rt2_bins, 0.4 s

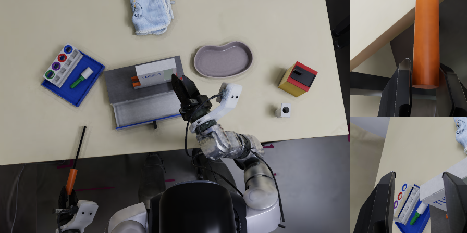R 298 10 249, 91 37 -16, 11 -60 -80, 34. L 60 337 28, 85 22 -48, -23 -67 -71, 18. Camera 114 31 921, 15 -1 -99, -7 -100 0

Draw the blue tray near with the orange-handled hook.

0 128 128 128 128 128 128 148 118 127 127 129 128 124 240
